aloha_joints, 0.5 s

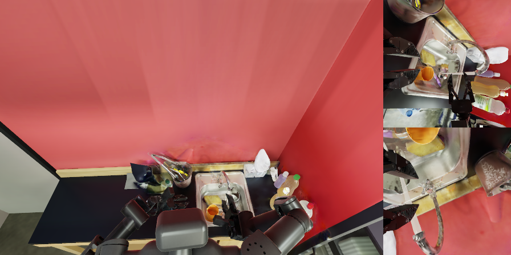R joints -78 -58 144 -122 -40 22 -73, 387 -251 107, 93 7 -37, 36 -40 84, 54. L joints -6 40 -29 -134 15 52 -34, 353 5 172, 27 -74 -62, -94 -34 0, 26. Camera -65 -53 1286, 68 0 -73, -3 -100 -3
[-0.098, 0.695, -0.507, -2.341, 0.260, 0.905, -0.597, 0.25, -1.369, -1.013, 2.510, -2.126, -0.698, 0.377, -1.281, 0.52]

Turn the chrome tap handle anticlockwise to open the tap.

done
